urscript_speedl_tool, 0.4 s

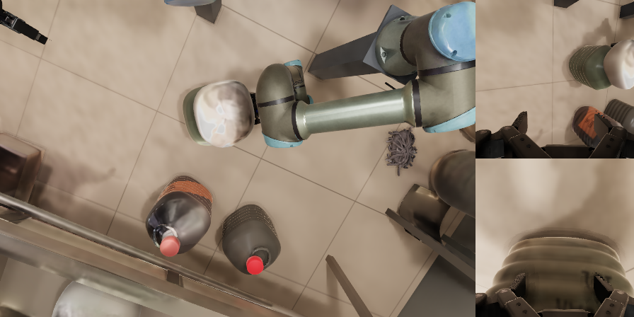R 89 1414 -79, -56 83 -1, 16 9 -98, 87. L -523 894 150, 29 89 -34, 83 -42 -38, 87. Camera 1531, 4 97 -22, 100 -5 0

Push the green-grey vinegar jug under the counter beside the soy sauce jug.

speedl(in_tool([-0.002, -0.002, 0.004, -0.02, 0.01, 0.00]), a=5) # right
rq_move(0) # right
speedl(in_tool([0.000, 0.000, 0.000, 0.00, 0.00, 0.00]), a=5) # left
rq_move(2) # left
